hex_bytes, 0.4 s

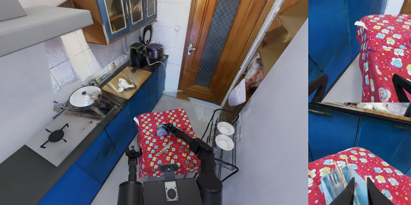R 82 1119 762, -77 14 63, 60 -19 78, 18. L -199 1156 541, -8 39 92, 100 0 9, 99. Camera 1253, -1 71 70, 100 1 0

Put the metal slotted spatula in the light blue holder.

97C7ED66F9925D761CCD780080080080080080001E
